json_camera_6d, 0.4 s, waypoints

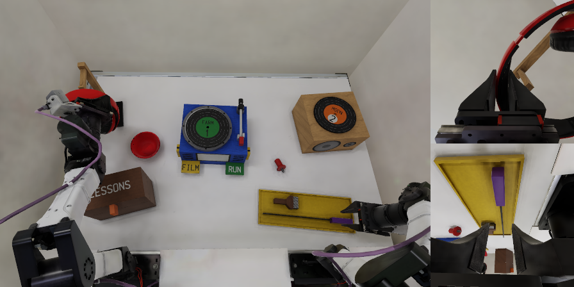R 417 238 785, -19 39 90, -11 90 -41, 36. L -343 -135 761, -18 -86 48, -75 43 50, 15. Camera 887, 2 -41 -91
{"right": {"position": [0.417, 0.238, 0.785], "rotation": [0.975, 0.181, 0.130, -0.113, 0.904, -0.412], "gripper": 0.036}, "left": {"position": [-0.343, -0.135, 0.761], "rotation": [0.635, 0.267, 0.725, -0.751, 0.435, 0.497], "gripper": 0.015}}

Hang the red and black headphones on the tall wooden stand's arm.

{"right": {"position": [0.417, 0.238, 0.785], "rotation": [0.975, 0.181, 0.130, -0.113, 0.904, -0.412], "gripper": 0.036}, "left": {"position": [-0.344, -0.146, 0.745], "rotation": [0.624, 0.212, 0.752, -0.760, 0.386, 0.522], "gripper": 0.000}}
